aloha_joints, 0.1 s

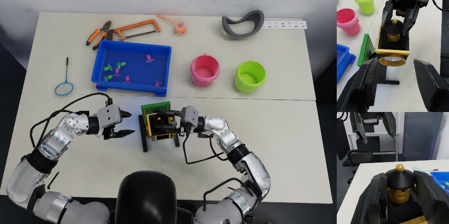R joints -59 -59 50 2 71 -6 47, 298 -8 270, 9 100 0, 100 -9 3, 36. L joints -72 86 -36 -20 -73 42 -46, 275 76 302, 23 -80 -56, -97 -25 -4, 41. Camera 24 -32 1079, 35 0 -94, 2 -100 1
[-1.263, 1.503, -0.628, -0.357, -1.280, 0.727, -0.800, 0.50, -1.022, -1.022, 0.880, 0.041, 1.231, -0.101, 0.824, 0.43]

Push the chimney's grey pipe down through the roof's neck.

[-1.263, 1.503, -0.628, -0.357, -1.280, 0.727, -0.800, 0.50, -1.022, -1.021, 0.881, 0.043, 1.230, -0.104, 0.826, 0.00]
